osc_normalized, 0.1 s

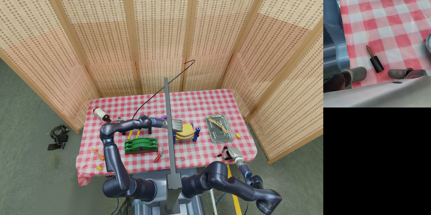R 234 -436 33, 15 63 -77, 97 -23 0, 35, tips -11 90 121, -27 119 149, -30 76 98, -43 78 82, -58 81 72. L 372 -76 206, -1 13 -99, 6 -99 -13, 26, tips -3 91 117, 15 113 147, 17 78 90, 32 83 76, 51 85 69. Camera -151 23 1282, 56 -2 -83, -7 -100 -2

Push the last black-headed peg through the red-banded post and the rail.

[0.004, 0.018, -0.018, 0.000, 0.000, 0.000, 0.16, 0.000, 0.000, 0.000, 0.000, 0.000, 0.000, 0.000, 0.000, 0.000, 0.000, 0.000, 0.000, 0.000, 0.000, 0.000, 0.000, 0.000, 0.000, 0.000, 0.000, 0.000, 1.00, 0.000, 0.000, 0.000, 0.000, 0.000, 0.000, 0.000, 0.000, 0.000, 0.000, 0.000, 0.000, 0.000, 0.000, 0.000]
